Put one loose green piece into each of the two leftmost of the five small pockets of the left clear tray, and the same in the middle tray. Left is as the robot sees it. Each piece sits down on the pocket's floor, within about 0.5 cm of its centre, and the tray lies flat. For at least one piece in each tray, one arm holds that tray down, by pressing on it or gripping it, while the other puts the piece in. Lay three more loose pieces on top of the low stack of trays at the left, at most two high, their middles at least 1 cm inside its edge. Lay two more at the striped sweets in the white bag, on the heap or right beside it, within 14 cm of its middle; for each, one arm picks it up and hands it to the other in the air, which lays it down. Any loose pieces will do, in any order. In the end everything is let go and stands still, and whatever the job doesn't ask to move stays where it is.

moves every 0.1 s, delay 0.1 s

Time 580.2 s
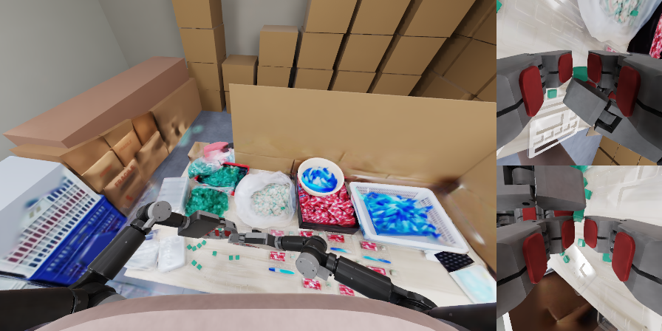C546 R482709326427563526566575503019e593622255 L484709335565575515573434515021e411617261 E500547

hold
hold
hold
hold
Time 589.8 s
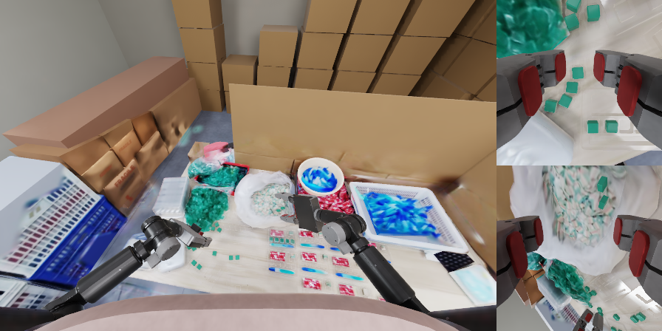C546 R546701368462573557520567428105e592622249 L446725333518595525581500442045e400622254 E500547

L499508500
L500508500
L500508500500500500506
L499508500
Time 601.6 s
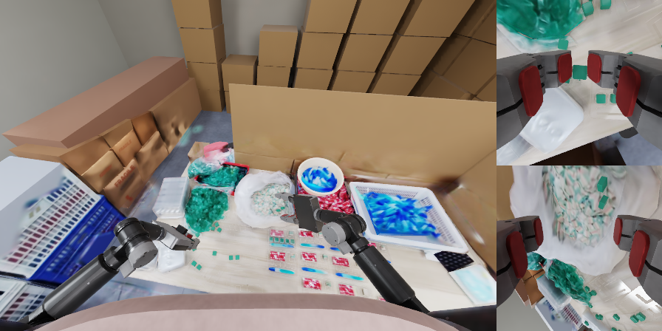C546 R546701368462573557520567428105e592622249 L435713327516595526584500446022e390623247 E500547

hold
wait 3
L493503494e495500494
L475511480499499499500e482500478
L454515466e469497461
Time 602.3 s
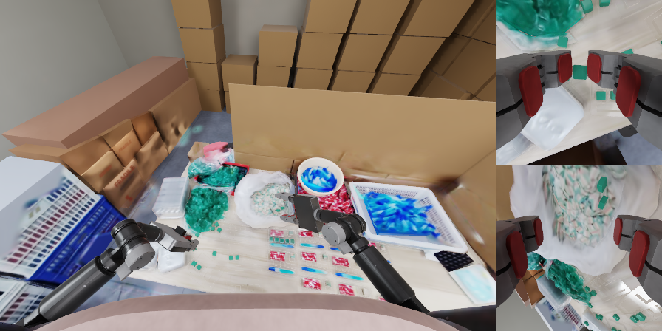C546 R546701367462573557520567428105e592622249 L432714324517595526584500446022e387622244 E500547

L444512460e463492454
L449505465500500501500e466488459
L466501478500501502500e477490474
L486500491e490495490
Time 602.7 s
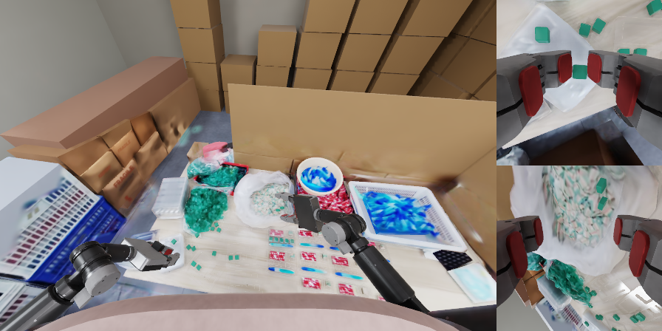C546 R546701368462573557521567428105e592622249 L412718311516595525584500446022e375620229 E500547

L497500498
hold
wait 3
L500502500
L500505500
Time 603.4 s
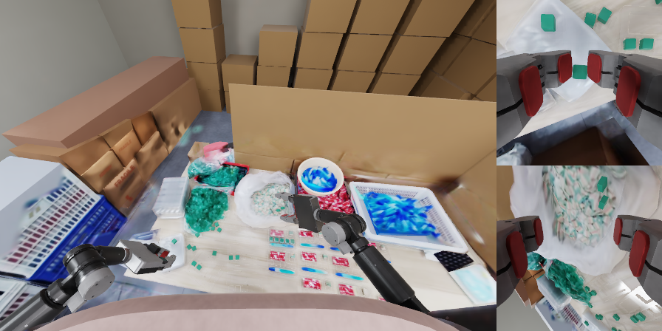C546 R546701368462573557520567428105e592622249 L410718310516595525584500446022e373619227 E500547

L500506500
L500506500
L500506500
L500506500
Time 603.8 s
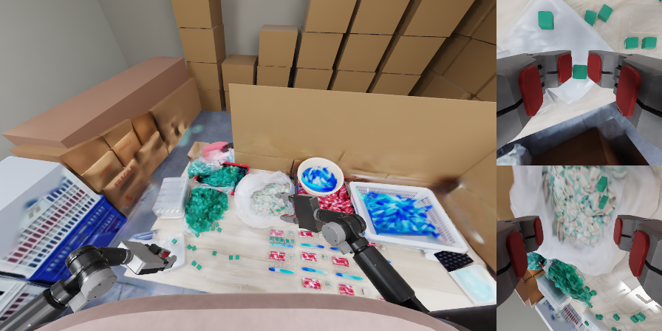C546 R546701368462573557520567428105e592622249 L410720310516595525584500445022e373619227 E500547

L500503500501500500509
L500500500501500500509
L500499499500500500509
L500498500500500500511
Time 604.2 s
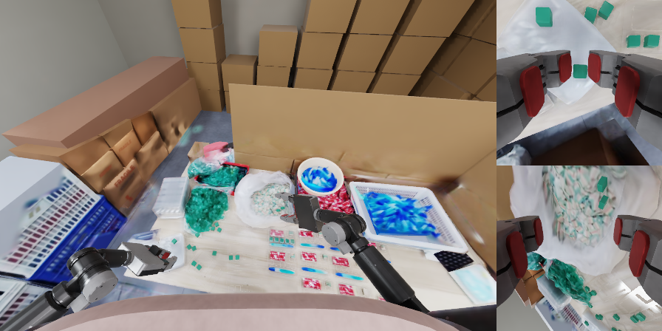C546 R546701368462573557520567428105e592622249 L410722309516595526584501445031e373619226 E500547

L500497500
L500496500
L500493500500500500506
L501491500
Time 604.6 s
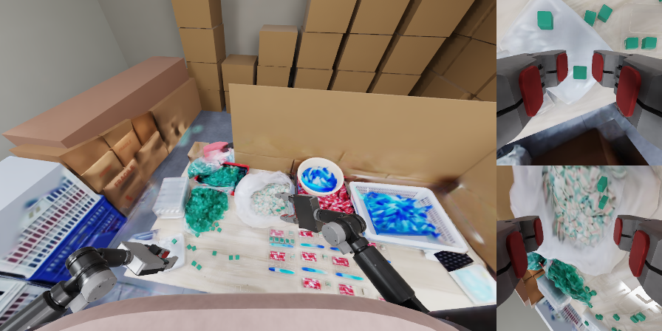C546 R546701368462573557520567428105e592622249 L410720310516595526584501445039e373619226 E500547

L501487500500500500540
L500484500500500500540
L504481502500496500540
L508478502500492500532
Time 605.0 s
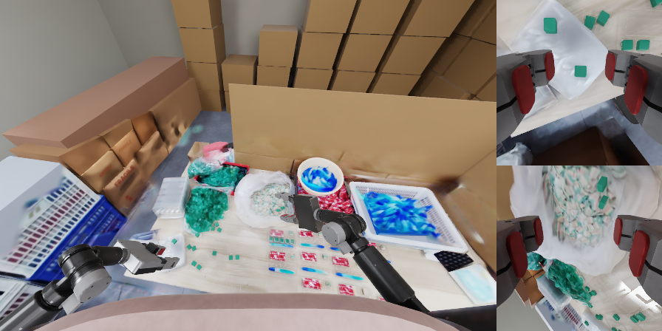C546 R546701368462573557520567428105e592622249 L410714309515595526585501447085e373619227 E500547

L511477503500491499513
L510477503500492499500
L508481503500492500500
L508485503501491500500
